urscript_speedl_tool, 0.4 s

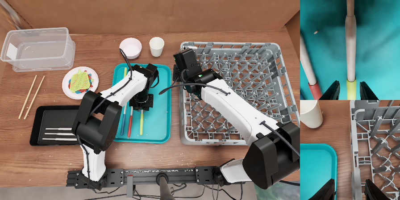R 140 627 362, 5 76 65, 100 0 -7, 30. L -43 752 219, -3 97 -23, 100 2 -5, 23. Camera 793, 0 94 33, 100 1 0

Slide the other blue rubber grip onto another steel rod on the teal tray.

speedl(in_tool([0.000, 0.000, 0.000, 0.00, 0.00, 0.00]), a=5) # right
rq_move(171) # right
speedl(in_tool([-0.009, 0.000, -0.022, 0.01, 0.01, 0.00]), a=5) # left
rq_move(192) # left
